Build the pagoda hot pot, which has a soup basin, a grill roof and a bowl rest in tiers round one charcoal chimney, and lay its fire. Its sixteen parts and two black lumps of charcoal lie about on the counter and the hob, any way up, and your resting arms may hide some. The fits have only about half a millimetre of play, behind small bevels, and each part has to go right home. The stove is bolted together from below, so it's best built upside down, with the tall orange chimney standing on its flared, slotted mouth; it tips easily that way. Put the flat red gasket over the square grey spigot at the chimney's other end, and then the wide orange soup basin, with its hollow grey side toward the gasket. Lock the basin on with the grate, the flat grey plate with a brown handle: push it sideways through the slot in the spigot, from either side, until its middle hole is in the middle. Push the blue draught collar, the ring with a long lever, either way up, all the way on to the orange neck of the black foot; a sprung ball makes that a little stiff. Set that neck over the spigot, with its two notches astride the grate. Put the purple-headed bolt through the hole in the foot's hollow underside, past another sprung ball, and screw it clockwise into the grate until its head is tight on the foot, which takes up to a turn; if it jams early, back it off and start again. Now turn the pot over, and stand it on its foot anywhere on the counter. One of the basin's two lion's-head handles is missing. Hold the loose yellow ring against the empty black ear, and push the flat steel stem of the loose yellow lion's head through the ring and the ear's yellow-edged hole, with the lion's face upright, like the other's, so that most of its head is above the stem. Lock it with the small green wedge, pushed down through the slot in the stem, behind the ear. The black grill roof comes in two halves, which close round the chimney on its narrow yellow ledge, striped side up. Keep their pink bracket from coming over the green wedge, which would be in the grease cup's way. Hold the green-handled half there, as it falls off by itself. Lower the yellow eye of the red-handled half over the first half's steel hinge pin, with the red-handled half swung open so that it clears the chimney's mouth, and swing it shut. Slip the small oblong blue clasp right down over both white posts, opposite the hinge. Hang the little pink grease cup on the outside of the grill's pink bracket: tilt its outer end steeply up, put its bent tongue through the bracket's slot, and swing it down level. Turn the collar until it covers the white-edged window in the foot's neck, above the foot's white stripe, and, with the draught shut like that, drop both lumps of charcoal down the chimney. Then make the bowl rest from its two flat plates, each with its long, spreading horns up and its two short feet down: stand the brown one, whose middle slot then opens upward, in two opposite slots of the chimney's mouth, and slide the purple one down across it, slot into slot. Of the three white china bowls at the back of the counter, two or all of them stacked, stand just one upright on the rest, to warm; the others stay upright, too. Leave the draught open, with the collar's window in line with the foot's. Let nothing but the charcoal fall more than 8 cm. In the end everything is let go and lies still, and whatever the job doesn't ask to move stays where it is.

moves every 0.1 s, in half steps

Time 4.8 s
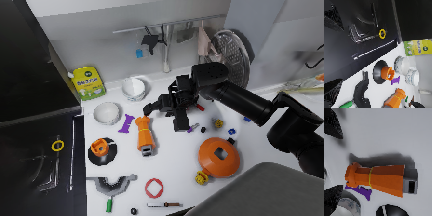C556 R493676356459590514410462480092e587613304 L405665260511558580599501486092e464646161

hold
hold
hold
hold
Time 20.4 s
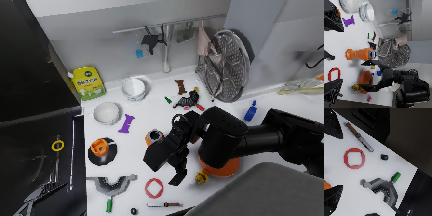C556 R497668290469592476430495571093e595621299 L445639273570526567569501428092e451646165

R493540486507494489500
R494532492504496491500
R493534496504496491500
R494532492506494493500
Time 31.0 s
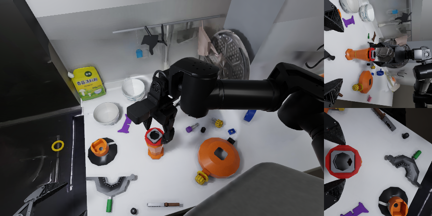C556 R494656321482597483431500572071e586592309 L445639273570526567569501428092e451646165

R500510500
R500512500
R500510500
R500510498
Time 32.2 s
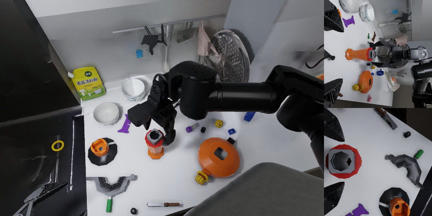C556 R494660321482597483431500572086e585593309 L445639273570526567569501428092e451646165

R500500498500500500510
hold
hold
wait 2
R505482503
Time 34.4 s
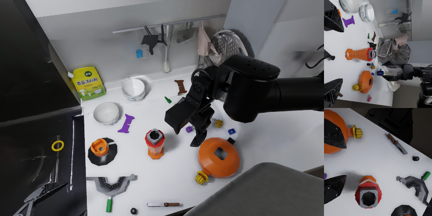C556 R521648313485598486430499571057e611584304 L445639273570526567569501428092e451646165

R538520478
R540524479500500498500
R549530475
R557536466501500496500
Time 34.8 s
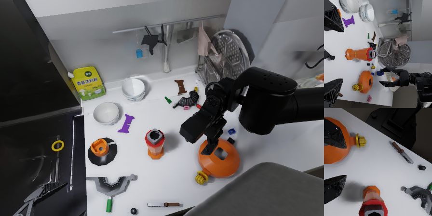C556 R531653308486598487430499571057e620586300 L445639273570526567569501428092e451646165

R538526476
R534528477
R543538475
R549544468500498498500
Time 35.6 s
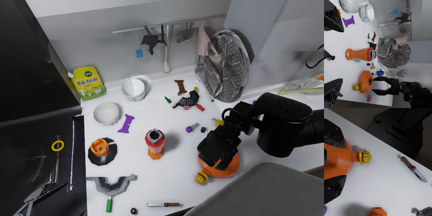C556 R543666300488599488430500571057e631590292 L445639273570526567569501428092e451646165

R511526490
R508520492
R505518495
R505514495
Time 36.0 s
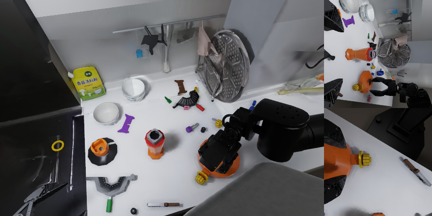C556 R545670299488599489430500571057e632592291 L445639273570526567569501428092e451646165

R505512495502498499500
R503512497
R503512495
R503510497
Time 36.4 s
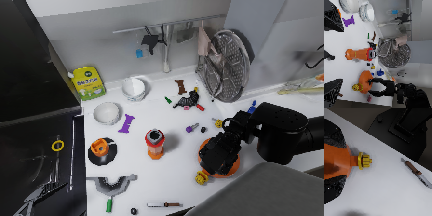C556 R545673298489599490429500570057e632592291 L445639273570526567569501428092e451646165

R503506497
hold
hold
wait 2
R499522498
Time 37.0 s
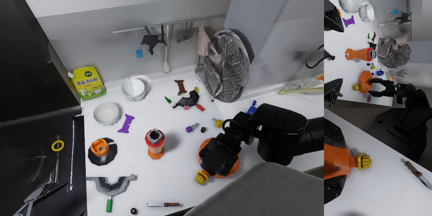C556 R545674298489599490429499570057e632593291 L445639273570526567569501428092e451646165

R495540495
R498534491
R499526496
R496526499
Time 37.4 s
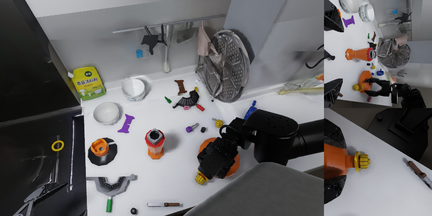C556 R545680297489599490429499571057e631595291 L445639273570526567569501428092e451646165

R497526495
R497520495
R499516498
R498514500
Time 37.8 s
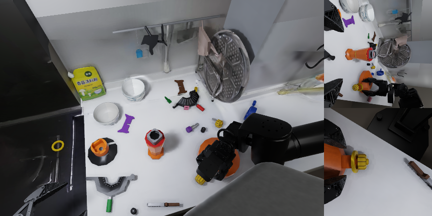C556 R545684297489599490429499571057e630597292 L445639273570526567569501428092e451646165

R499512498
R497512497
R498512500
R498510500
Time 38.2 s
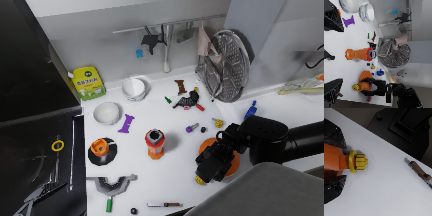C556 R544686296489599490429500571057e629598292 L445639273570526567569501428092e451646165

R498504500500500500460
R498502500500500500460
R500500500500500500460
R500500500500500500471
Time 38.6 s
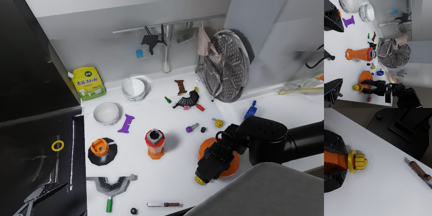C556 R544687296489599490429500570030e629598292 L445639273570526567569501428092e451646165

R500500500500500500472
R500500500500500500472
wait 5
R500476500
R500450500
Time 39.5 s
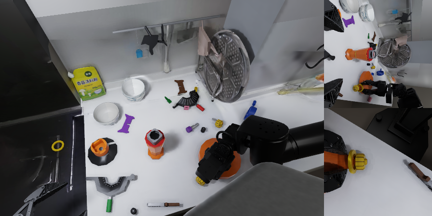C556 R545684295490599488429501570030e630597292 L445639273570526567569501428092e451646165

R497434505
R496432509
R496458507
R496484507
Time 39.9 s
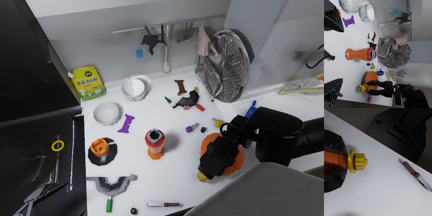C556 R544675296489599489429500570030e631594292 L445639273570526567569501428092e451646165

hold
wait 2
R498486501502484500490
R496476501504468499490
R489460510506464499490
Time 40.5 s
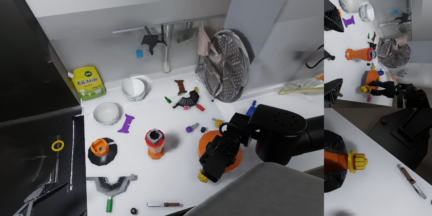C556 R543671295491599489419499559030e630591292 L445639273570526567569501428092e451646165

R485446511504464499490
R476428515506464501490
R470420515506464501490
R461414516506462501490
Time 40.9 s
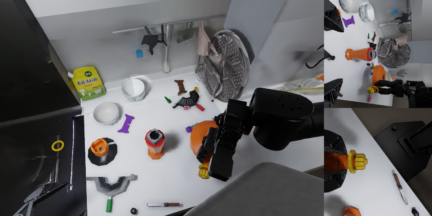C556 R539657297494599489406499534030e627585295 L445639273570526567569501428092e451646165

R457410517506462501490
R455412518506464501490
R453414518506464501490
R448424519504464501490
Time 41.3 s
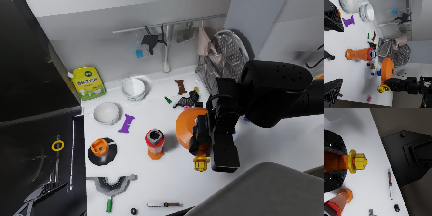C556 R530640299498600490400498507030e618579301 L445639273570526567569501428092e451646165

R446432518504464501490
R449446517504464501490e440456519
R451456515502462500490e439452514
R457474517502464499490
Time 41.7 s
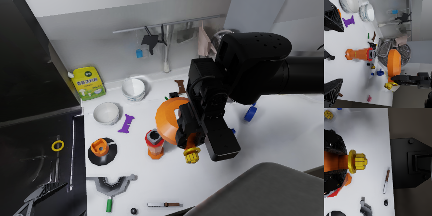C556 R520629302500600492402498478030e605572305 L445639273570526567569501428092e451646165

R459488515502464499490
R465504510500464498490
R467516509500464500490e445482506
R474528506500466500490e452478503
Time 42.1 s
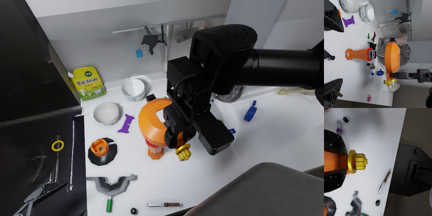C556 R513631303502600493412498452030e594571307 L445639273570526567569501428092e451646165

R485530511501472496490
R488528507500478498490
R493524503498484500490
R496520499498486500490e481476495
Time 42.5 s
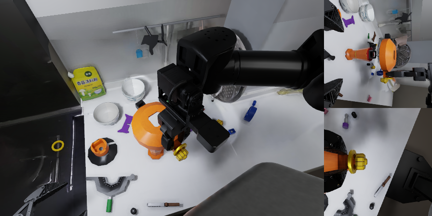C556 R511636304504600493421499439030e588571308 L445639273570526567569501428092e451646165

R498520501500488498490e481466493
R503512507503492497490
R499512504500492498490
R498514501500492500490
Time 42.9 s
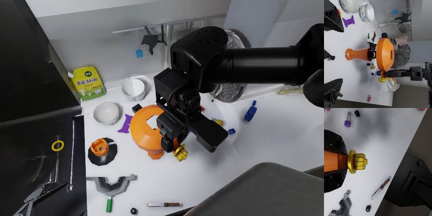C556 R511638304506600494425500434030e585567307 L445639273570526567569501428092e451646165

R498516500500492500490e486486497
R498512500498492500490e487480495
R501504504
hold
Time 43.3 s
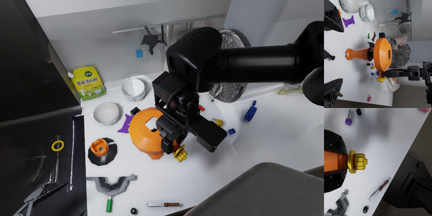C556 R511640304506600494428500431030e584566307 L445639273570526567569501428092e451646165

hold
hold
R498522501
R498546501
R501536496
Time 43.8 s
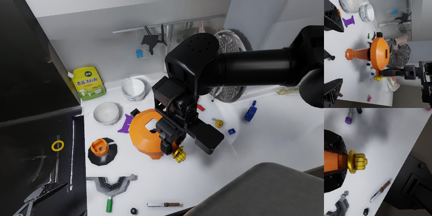C556 R511645305506600494428500431030e583568307 L445639273570526567569501428092e451646165

R503532495
R499534498
R500536498
R500522498
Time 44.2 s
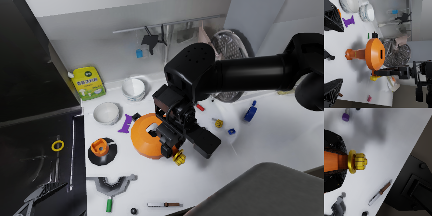C556 R511651305506600494428500431030e583571308 L445639273570526567569501428092e451646165

R500518498
R500518500502502500490
R500520498
R501516496
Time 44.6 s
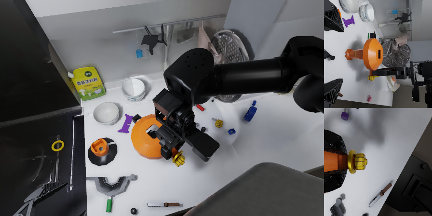C556 R511654305506600495428501431030e583573308 L445639273570526567569501428092e451646165

R500514498
R500514498
R500514498
R500514498
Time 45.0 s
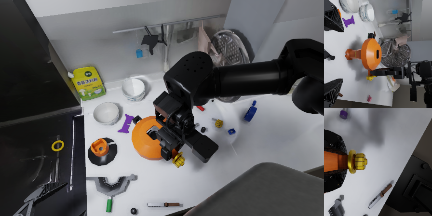C556 R511656305506600495428501431030e583574309 L445639273570526567569501428092e451646165

R500508498
R500504498
hold
hold
R500508498
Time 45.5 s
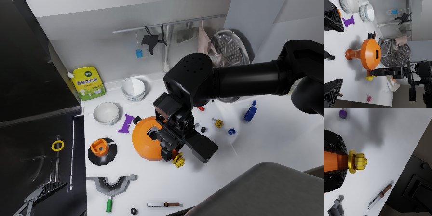C556 R511657305506600495427501431030e583574309 L445639273570526567569501428092e451646165

R500512498
R500508498
R500506500
R500508500
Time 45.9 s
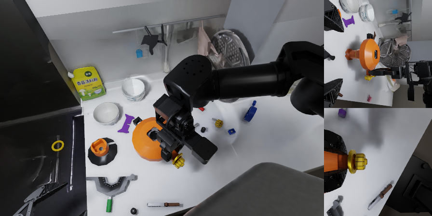C556 R511659305506600495428501431030e583575309 L445639273570526567569501428092e451646165

R500508500
R500508500
R500508500
R500510500
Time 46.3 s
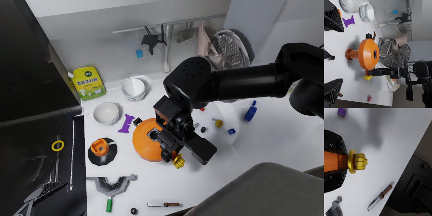C556 R511660305506600495428500431030e583576309 L445639273570526567569501428092e451646165

R500506500
hold
hold
hold
R500508500
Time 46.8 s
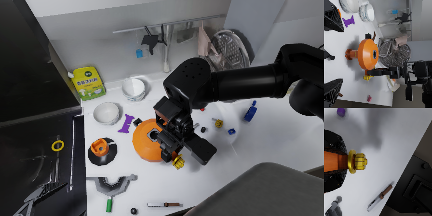C556 R511661305506600495428500431030e583577309 L445639273570526567569501428092e451646165

R500514500
R500512500
R500510500
R500512500
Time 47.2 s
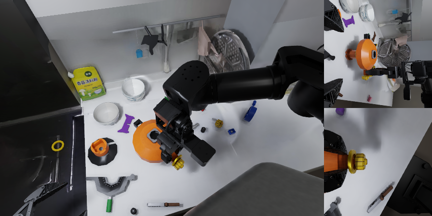C556 R511663305506600495428500431030e583578309 L445639273570526567569501428092e451646165

R500514500
R500508500
R500506500
R500506500
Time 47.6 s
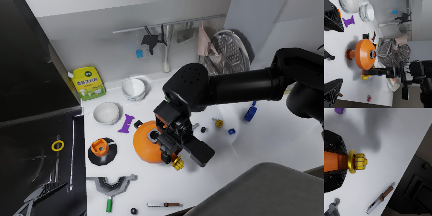C556 R511665305506600495428500431030e583579309 L445639273570526567569501428092e451646165

R500504500
hold
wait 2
R500502500500500500527
R500502500500500500528
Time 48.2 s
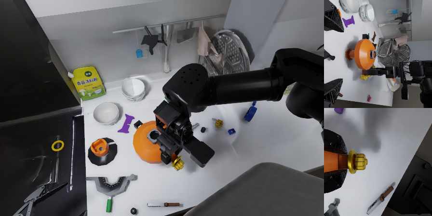C556 R511665305506600495427501431039e583579309 L445639273570526567569501428092e451646165

R500500500500500500524
R500500498500500500510
hold
hold
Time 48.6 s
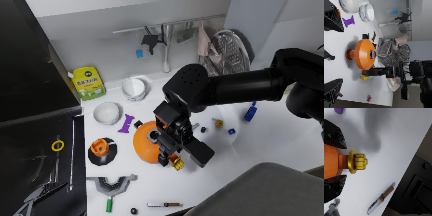C556 R511665305506600495427501431055e583579309 L445639273570526567569501428092e451646165

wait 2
R500482502
R497462503
R496434507
R494416509
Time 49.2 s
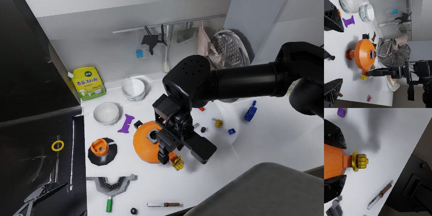C556 R511656305506600494427500431055e583575309 L445639273570526567569501428092e451646165

R494444509
R496482507
hold
hold
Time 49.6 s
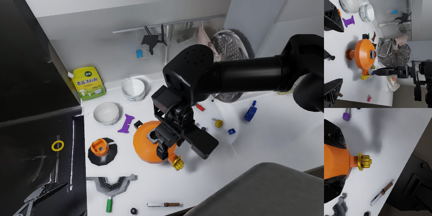C556 R510652305505600495427500431055e583572308 L445639273570526567569501428092e451646165

R502498499501514502481
R502498499503530505481
R505494495501536506486
R506492491501536506494
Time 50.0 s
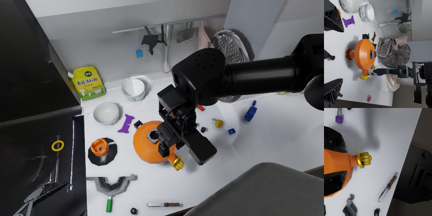C556 R510651305501600495414498449038e589570308 L445639273570526567569501428092e451646165

R507492487501536506500
R508492483501536506500
R510492482501536506500
R511492478499534506500
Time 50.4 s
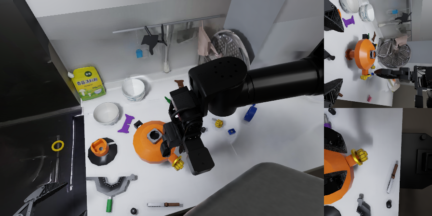C556 R511650302495600496403494475037e598569306 L445639273570526567569501428092e451646165

R512494474498534508500e541508491
R512496474498536508500e541510491
R512498468496534507500
R512498468496534507500
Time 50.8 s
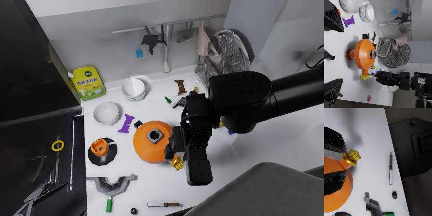C556 R514650297489599496401489502037e606570304 L445639273570526567569501428092e451646165

R514500468496534507500
R514502466496534507500
R515504464496534509500
R515508462496534509500
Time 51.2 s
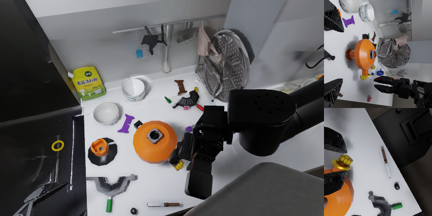C556 R517650291482598498406483529037e610571303 L445639273570526567569501428092e451646165

R515512462494534507500
R515514460492534508500
R513516462492534508500e505548505
R513518462492532508500
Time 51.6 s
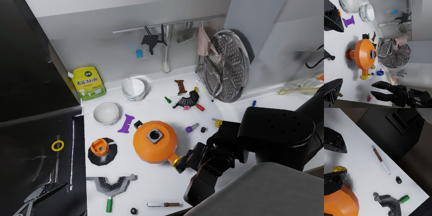C556 R520654285476597499418480554037e611578303 L445639273570526567569501428092e451646165

R510520459489532510500
R509522461489534510500
R505524462489532510500
R503524460488532509500e477562503
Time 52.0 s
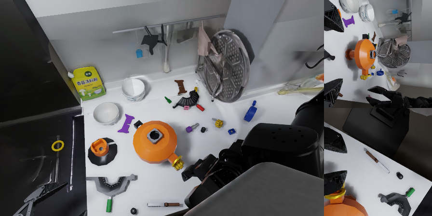C556 R523659278470596499435480573037e608595304 L445639273570526567569501428092e451646165

R503528462485534511500e490518500
R504526476487542511500
R504530472485548513500
R505534468481550512500
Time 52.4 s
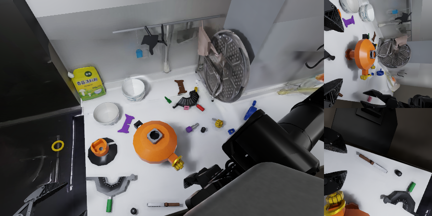C556 R522664273463593500452481586037e609599303 L445639273570526567569501428092e451646165

R504538472479552510500e552494481
R509544480480546506500e552492479
R515530495492522500500
R506522493491518502500
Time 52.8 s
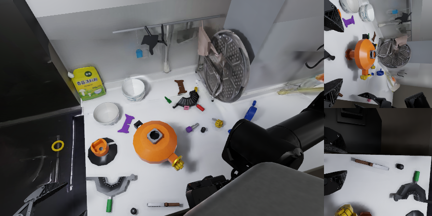C556 R522670270458591500477489597037e616600300 L445639273570526567569501428092e451646165

R495522495490522506500
R502526492489520504500
R501514496494512501500
R499512498496510501500
